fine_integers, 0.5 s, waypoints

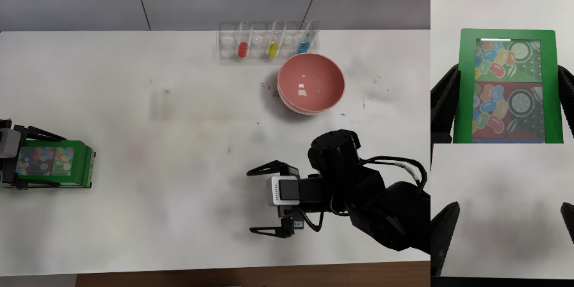R 241 -64 82, 0 79 -61, 100 0 0, 98. L 328 330 74, -1 -78 -62, -100 2 -2, 86. Camera 183 14 622, 30 -1 -95, -2 -100 0
24108,-6355,8207,-16798,-16780,-8227,9756,32807,32992,7366,16569,-17120,8187,8642

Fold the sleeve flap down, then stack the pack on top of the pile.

24110,-6340,8214,-16793,-16784,-8234,9760,32752,33038,7271,16541,-17124,8120,9800
